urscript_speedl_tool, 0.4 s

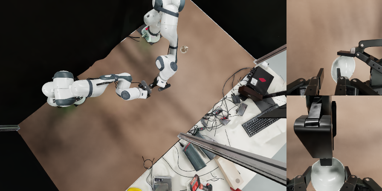R 45 1255 279, 49 82 28, 50 0 -87, 67. L 73 1244 300, -42 87 -24, -76 -49 -43, 30. Camera 1445, 0 98 18, 100 0 0

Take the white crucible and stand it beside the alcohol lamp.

speedl(in_tool([0.000, 0.000, 0.000, 0.00, 0.00, 0.00]), a=5) # right
rq_move(177) # right
speedl(in_tool([0.000, 0.000, 0.001, 0.00, 0.00, 0.00]), a=5) # left
rq_move(167) # left
